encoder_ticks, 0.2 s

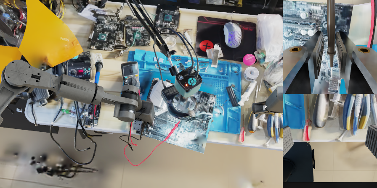R joints -60 79 119 -107 20 139 -2, 470 -416 139, 5 -2 -100, 2 -100 2, 81. L joints -6 91 10 -74 -94 56 97, 437 1 25, 8 -12 -99, 14 98 -11, 15. Camera 32 -38 1148, 42 5 -91, 12 -99 0
1371,2946,3398,834,2270,3633,2024,81,1985,3085,2166,1202,983,2682,3154,15

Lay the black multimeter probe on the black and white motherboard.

1371,2946,3398,834,2270,3633,2024,81,1968,3069,2157,1172,979,2696,3140,23
